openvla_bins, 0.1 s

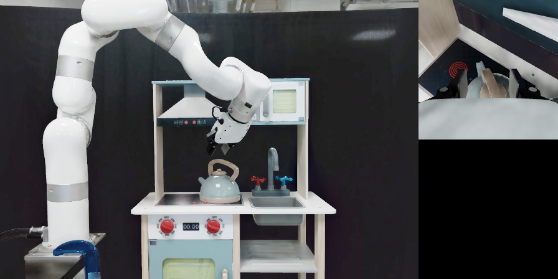R 26 35 1129, -38 67 63, 84 -3 54, 52. Camera 248, -1 -100 -4

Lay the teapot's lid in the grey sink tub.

123 124 122 126 150 128 153
